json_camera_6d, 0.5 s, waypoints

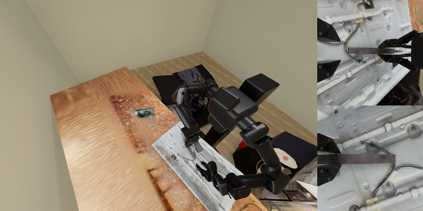R 274 373 1116, 0 63 78, -94 27 -22, 21. L 338 486 991, -25 -8 97, 94 -27 22, 36. Camera 1139, 0 -62 -78
{"right": {"position": [0.274, 0.373, 1.116], "rotation": [0.350, 0.727, -0.591, -0.937, 0.273, -0.219], "gripper": 0.021}, "left": {"position": [0.338, 0.486, 0.991], "rotation": [-0.245, -0.959, -0.139, 0.938, -0.271, 0.217], "gripper": 0.036}}

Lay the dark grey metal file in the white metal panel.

{"right": {"position": [0.276, 0.380, 1.129], "rotation": [0.355, 0.730, -0.584, -0.935, 0.278, -0.220], "gripper": 0.036}, "left": {"position": [0.338, 0.486, 0.991], "rotation": [-0.244, -0.960, -0.140, 0.938, -0.270, 0.216], "gripper": 0.036}}
